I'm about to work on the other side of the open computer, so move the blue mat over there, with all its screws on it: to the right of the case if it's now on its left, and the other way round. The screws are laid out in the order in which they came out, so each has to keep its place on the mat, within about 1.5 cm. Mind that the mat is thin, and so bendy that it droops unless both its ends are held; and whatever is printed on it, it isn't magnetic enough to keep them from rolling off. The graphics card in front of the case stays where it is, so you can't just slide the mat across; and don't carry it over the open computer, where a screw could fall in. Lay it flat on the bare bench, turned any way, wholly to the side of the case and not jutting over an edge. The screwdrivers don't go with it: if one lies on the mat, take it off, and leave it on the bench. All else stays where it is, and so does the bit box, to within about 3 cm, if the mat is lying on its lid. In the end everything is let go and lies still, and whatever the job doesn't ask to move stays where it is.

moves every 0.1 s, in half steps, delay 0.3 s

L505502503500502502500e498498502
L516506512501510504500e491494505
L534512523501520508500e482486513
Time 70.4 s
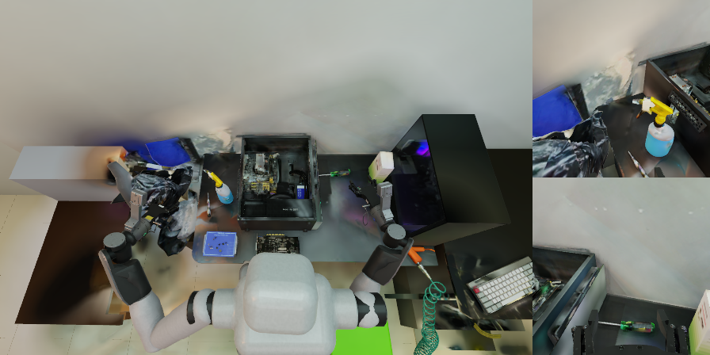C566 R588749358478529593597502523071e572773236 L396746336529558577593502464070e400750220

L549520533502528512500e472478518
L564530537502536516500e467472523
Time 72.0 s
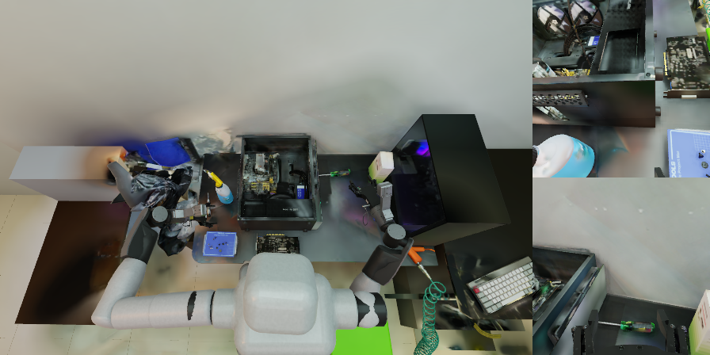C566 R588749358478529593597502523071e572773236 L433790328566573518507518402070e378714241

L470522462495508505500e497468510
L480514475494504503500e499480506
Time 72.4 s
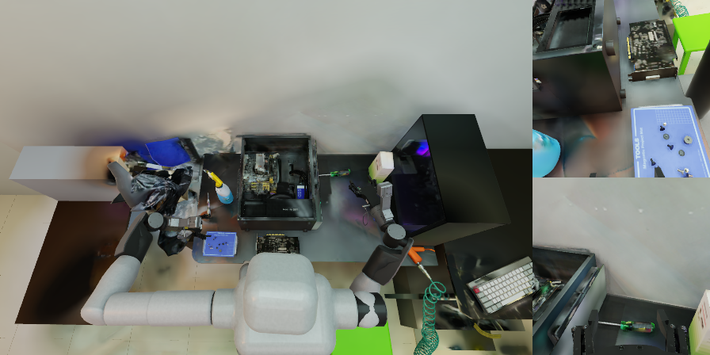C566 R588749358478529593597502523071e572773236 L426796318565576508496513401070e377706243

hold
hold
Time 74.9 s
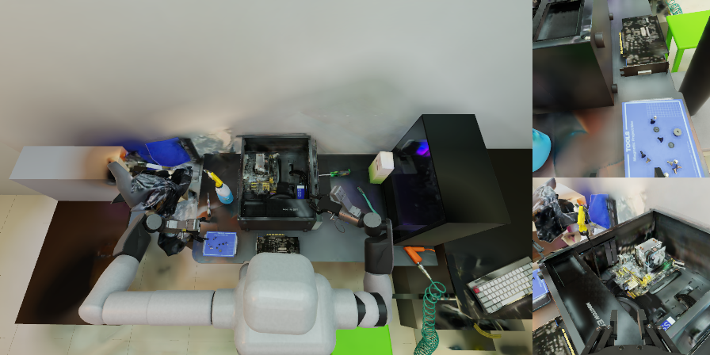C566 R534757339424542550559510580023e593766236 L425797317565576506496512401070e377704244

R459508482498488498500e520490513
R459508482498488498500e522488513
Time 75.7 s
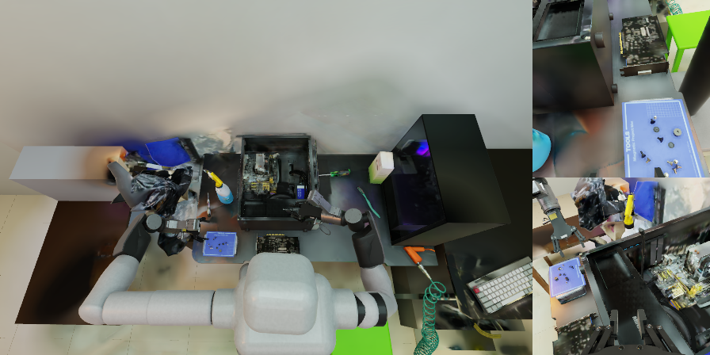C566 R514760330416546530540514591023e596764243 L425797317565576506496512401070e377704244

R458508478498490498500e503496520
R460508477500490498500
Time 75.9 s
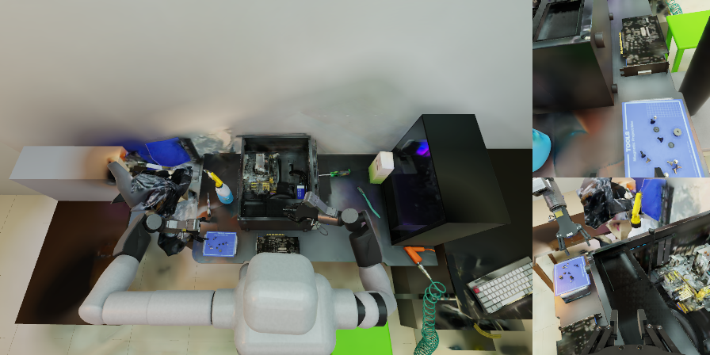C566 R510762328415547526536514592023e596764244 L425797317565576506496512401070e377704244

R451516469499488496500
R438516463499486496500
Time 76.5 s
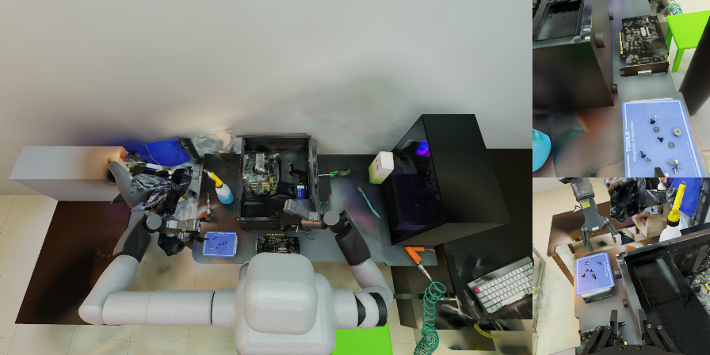C566 R495766319414550514524515596023e594765249 L425797317565576506496512401070e377704244

R462512475499492496500
R462516475499492496500
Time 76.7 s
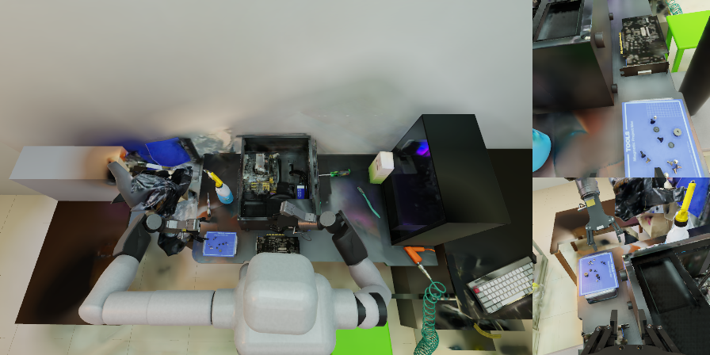C566 R489768315415551511521515597023e592766251 L425797317565576506496512401070e377704244

R453526470499492496500
R442530460499490496500
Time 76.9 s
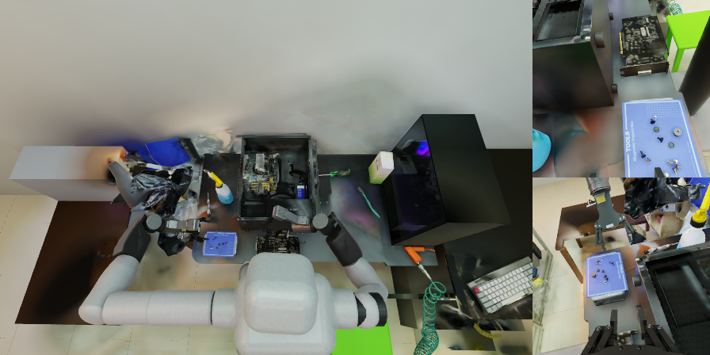C566 R485769313415552508518514597023e590766252 L425797317565576506496512401070e377704244

R464518475499494496500
R464520477499494496500
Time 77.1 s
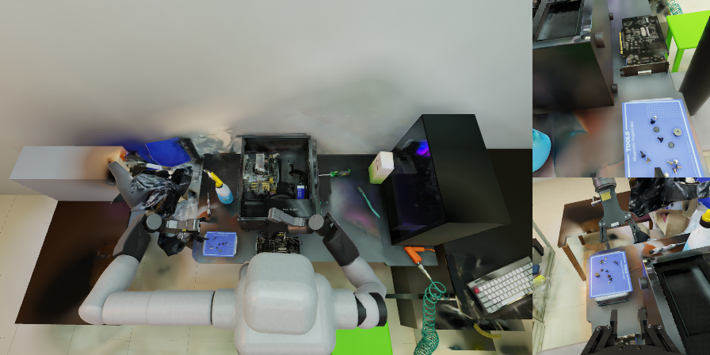C566 R480772309416554506516514598023e588767253 L425797317565576506496512401070e377704244

R456532474499494494500
R446538463499492494500
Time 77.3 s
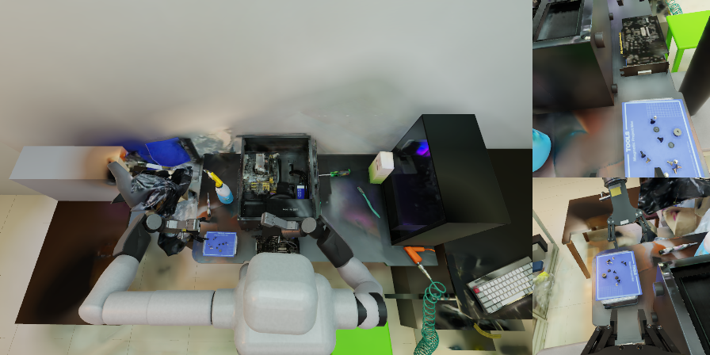C566 R477774307416555504514514598023e586768253 L425797317565576506496512401070e377704244

R466524477500494498500
R466526477499494496500
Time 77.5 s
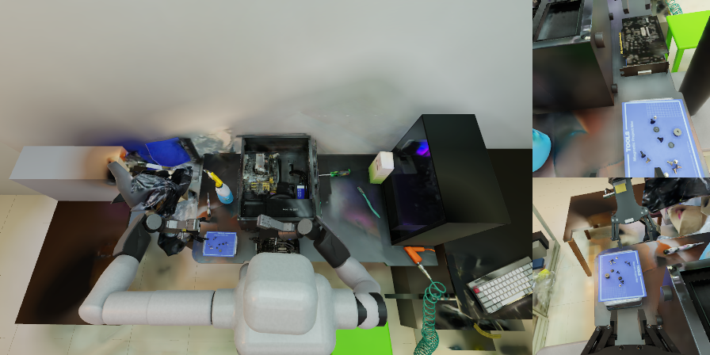C566 R472777304418557502512514598023e583768254 L425797317565576506496512401070e377704244

R458538474499496492500
R446542465499494492500
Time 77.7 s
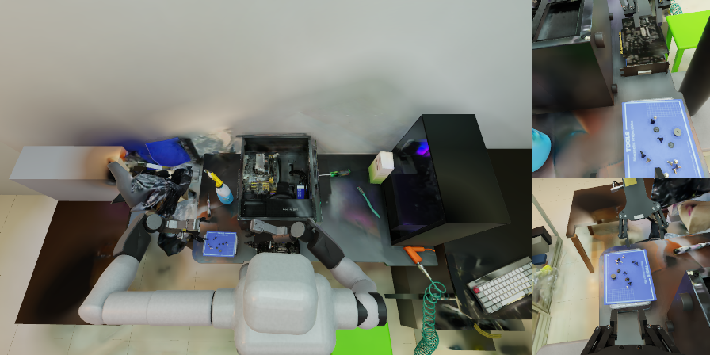C566 R468780301418558500509514599023e581769255 L425797317565576506496512401070e377704244

R467526479499496494500
R471528480499496492500
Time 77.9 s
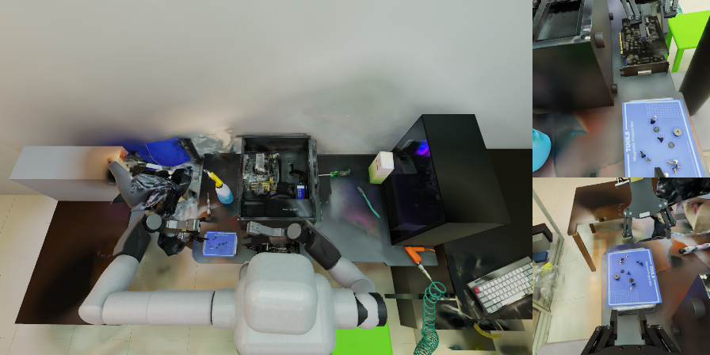C566 R465783300419559499509514599023e579770255 L425797317565576506496512401070e377704244

R467534483501496490500
R464534477499494492500
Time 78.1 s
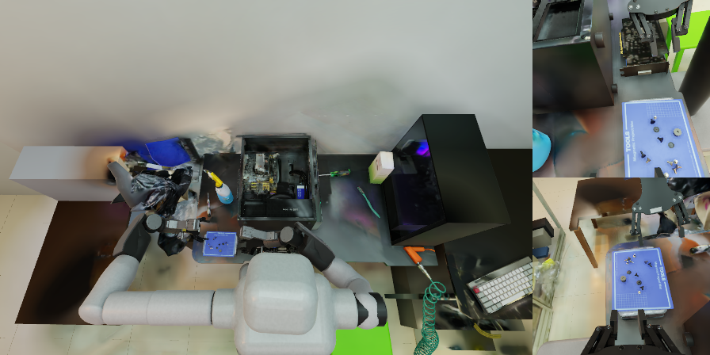C566 R460787296421562497507514599023e576771256 L425797317565576506496512401070e377704244

R471526484499496492500
R480522489499498494500
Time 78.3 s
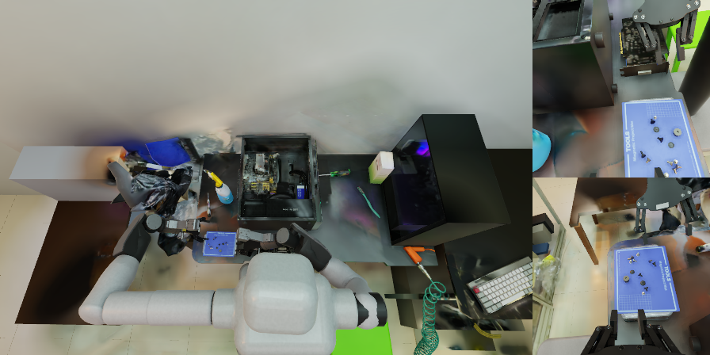C566 R458789295423564497507514599023e574771256 L425797317565576506496512401070e377704244

R482516490499498496500
R487516492499498494500
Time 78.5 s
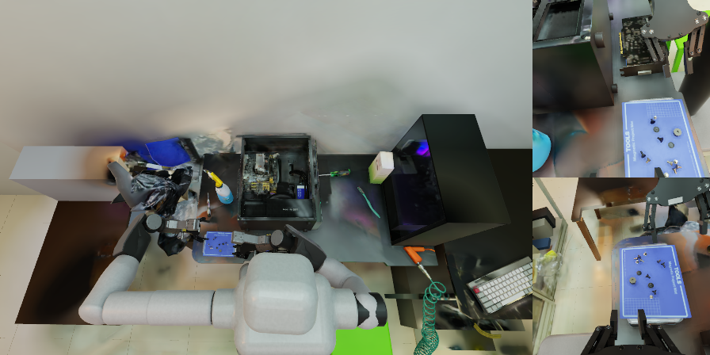C566 R455793293425566495506514599023e571771257 L425797317565576506496512401070e377704244

R489514494
R490510497501498496500
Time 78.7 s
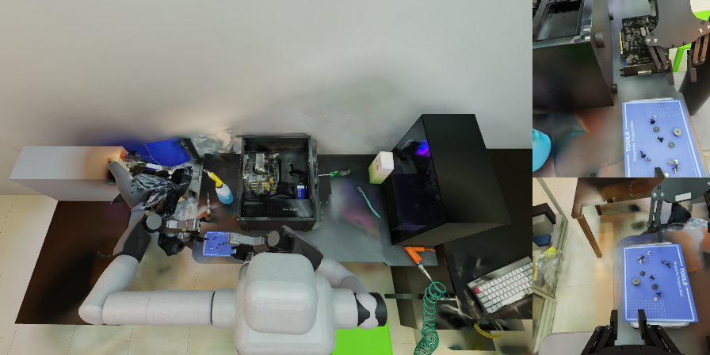C566 R453795292426567494505514599023e569771258 L425797317565576506496512401070e377704244

R491510495
R491510495499500496500
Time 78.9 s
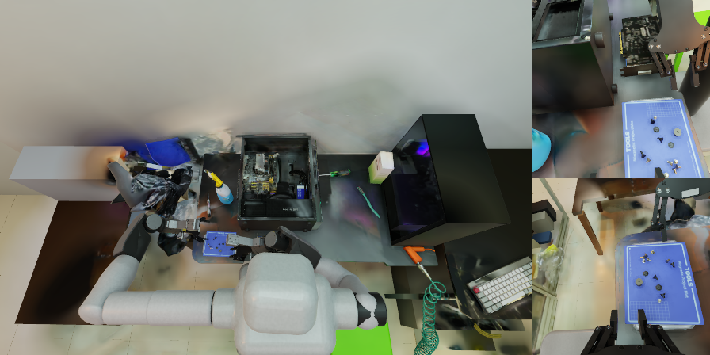C566 R452796291428569493505515599023e568771258 L425797317565576506496512401070e377704244

R491512495
R493508497
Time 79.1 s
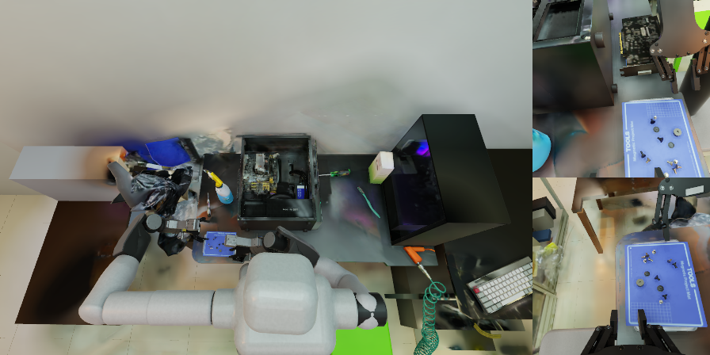C566 R451797290428570493504514599023e567771259 L425797317565576506496512401070e377704244

R498504498
hold
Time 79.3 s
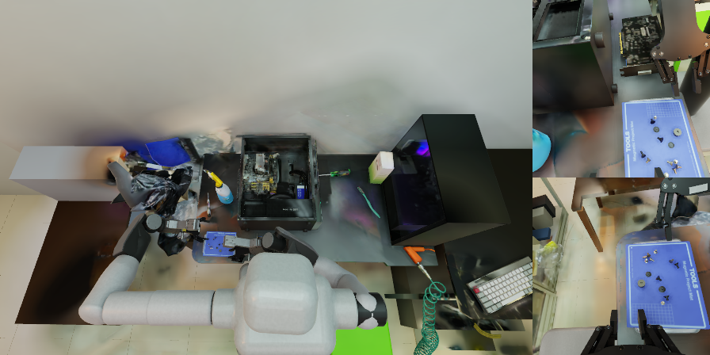C566 R450798290429571493505515599023e566771259 L425797317565576506496512401070e377704244

hold
hold
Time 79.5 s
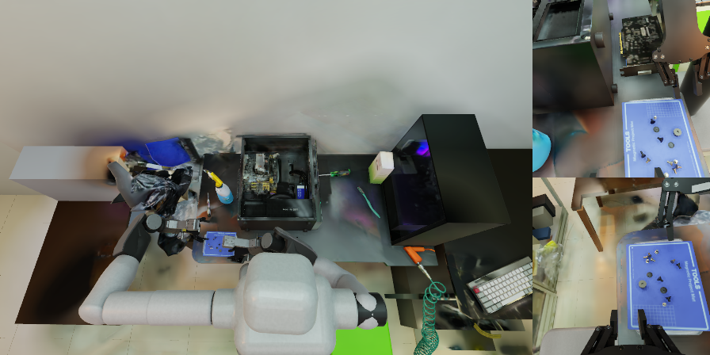C566 R450799290430571493505515599023e565771259 L425797317565576506496512401070e377704244

L500504500500500500460
R498502500500498498500 L498508498502500500460
R498504500 L498510498502500500463
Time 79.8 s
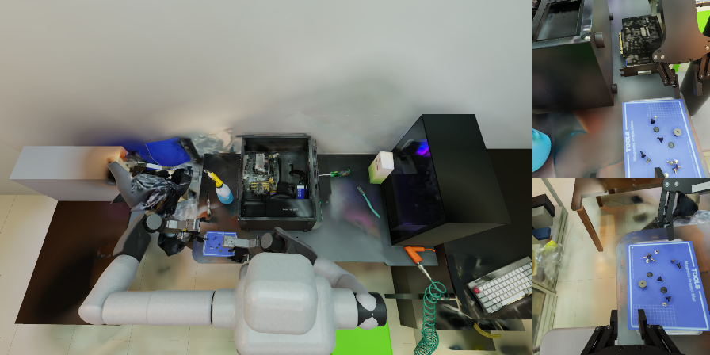C566 R450799290430571493505515599023e565771259 L425797317565576506496512401070e377705244

R498504500 L498510498500500502481
R500504498 L500510498500500500492
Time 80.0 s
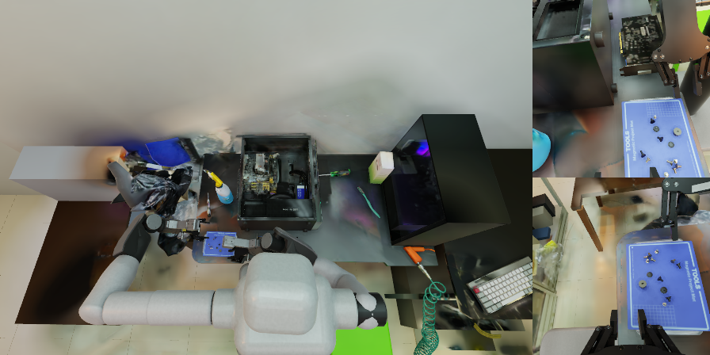C566 R450799290430571493505515599023e565771259 L425797317565576507496513401050e377705244

R500504498 L500510500
R500504500 L498510498
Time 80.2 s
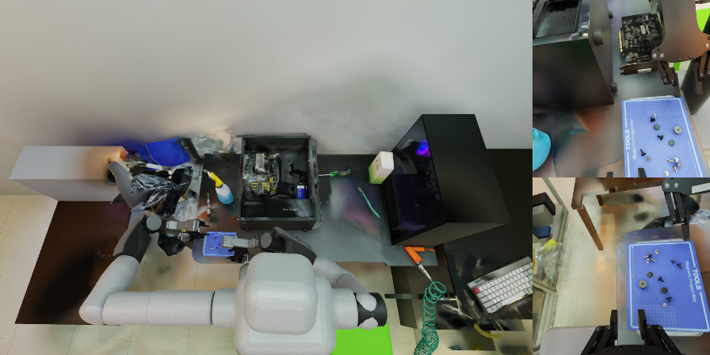C566 R449799290430571492504515599023e565771259 L424799316564576507495513401024e377705244

R500506500 L500508500
R500506500 L500508500
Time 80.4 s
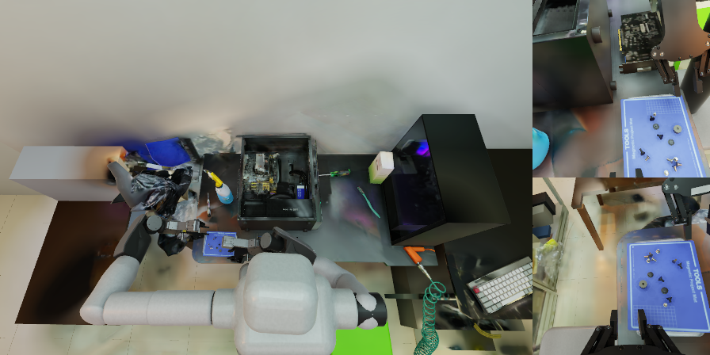C566 R449800289430571492504515599023e565771259 L424800316564576507495513401023e377707243

R500508498 L500510500
R500508500 L500510500
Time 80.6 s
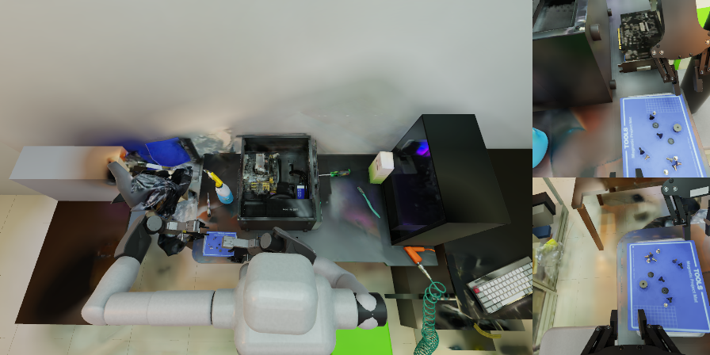C566 R449800290430571492504515599023e565771259 L424800316565576507495513401023e378707243

R500510500 L500510500
R500510500 L500510500
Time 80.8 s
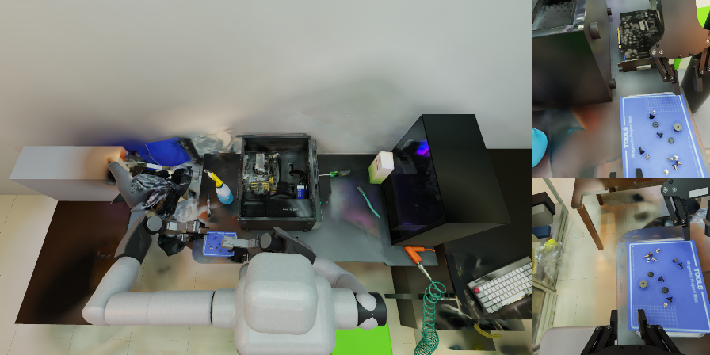C566 R449801290430571492504515599023e565771259 L424801316565576507495513401023e378709243

R502510500 L502510500
R502510500 L502510500
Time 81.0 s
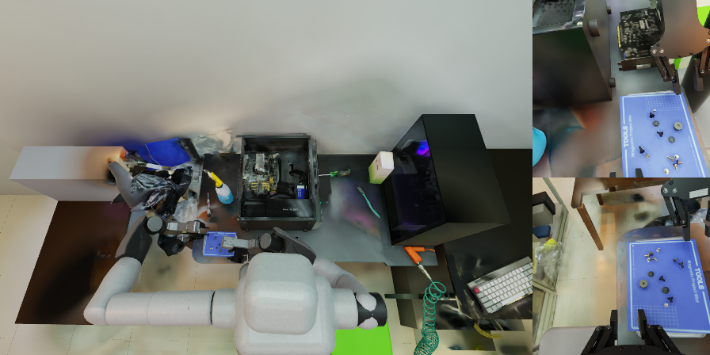C566 R449801289430571492504515599023e565771259 L424802316565576507495513401023e378710243

R502512500 L500510500
R502512500 L500510500
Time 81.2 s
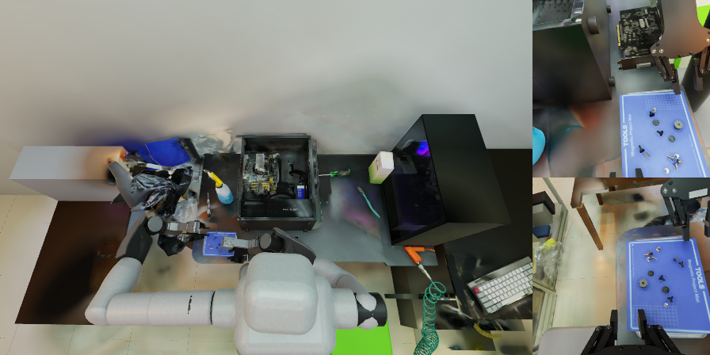C566 R449802289430571492504515599023e565772259 L424803316565576507495513401023e378711242

R502512500 L500510500
R502512500 L502510500
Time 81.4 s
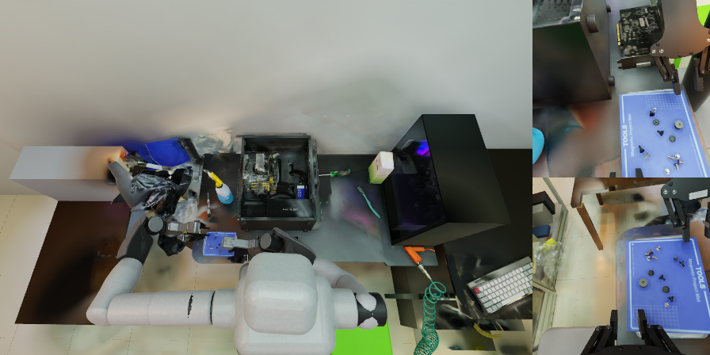C566 R449803290430571492504515599023e565772258 L424804316565576507495513401023e378712242

R502512500e509498507 L502508500
R502510500e509498507 L502508500
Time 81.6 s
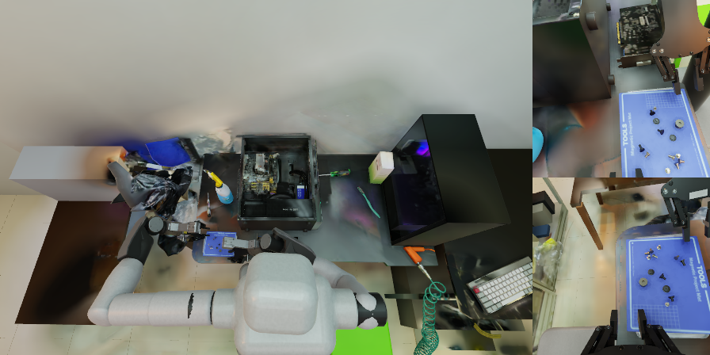C566 R449804290430571492504515599023e565772258 L424805316565576507495513401023e378713242

R502508500 L500508500
R500506500 L500508500
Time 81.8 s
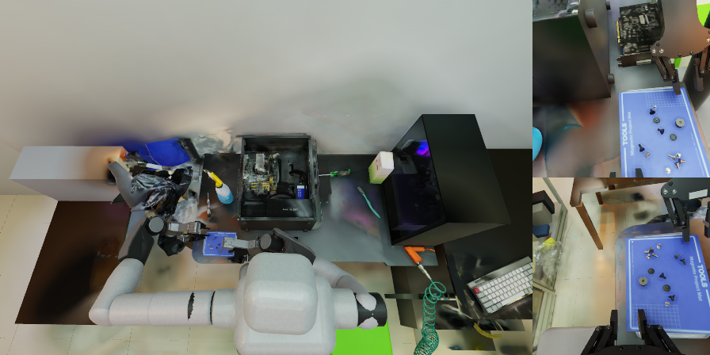C566 R449805289430571492504515599023e566772258 L424805316565576507495513401023e378714242

R502508500 L500506500
R502508500 L502506500
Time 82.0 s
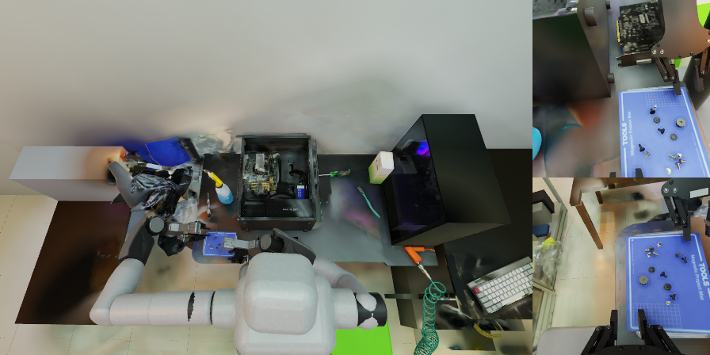C566 R449805289430571492504515599023e566771259 L424806316565576507495513401023e379715242

R500500500 L500500500
R500500500
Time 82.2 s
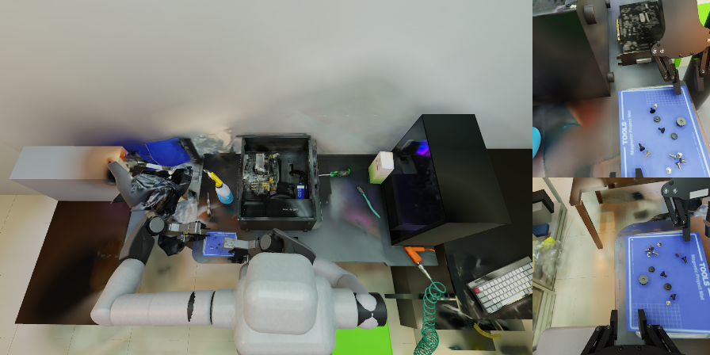C566 R449806289430571492504515599023e566771259 L424807316565576507495513401023e379716242

hold
hold
